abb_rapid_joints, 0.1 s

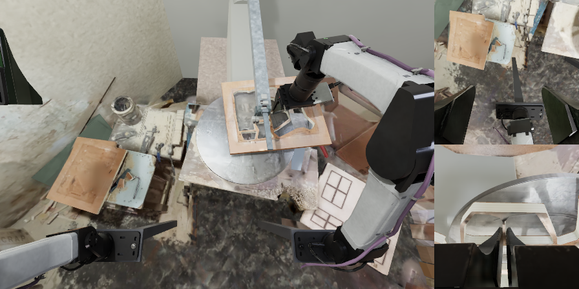R joints 11 126 96 -61 0 94, 402 -194 31, -1 0 -100, -99 -12 1, 5. L joints 11 85 110 -87 5 11, 273 356 319, 48 1 -88, -1 -100 -2, 87. Camera 90 0 611, 32 0 -95, 0 -100 0
T_ROB_R: MoveAbsJ [11.1,125.6,96.1,-61.2,-0.2,94.4], vmax, fine, tool0;
T_ROB_R: g_MoveTo 4.7;
T_ROB_L: MoveAbsJ [10.9,84.8,109.9,-86.8,4.6,10.8], vmax, fine, tool0;
T_ROB_L: g_MoveTo 87.0;

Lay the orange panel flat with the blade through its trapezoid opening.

T_ROB_R: MoveAbsJ [11.3,126.4,93.4,-57.0,0.0,94.6], vmax, fine, tool0;
T_ROB_R: g_MoveTo 0.0;
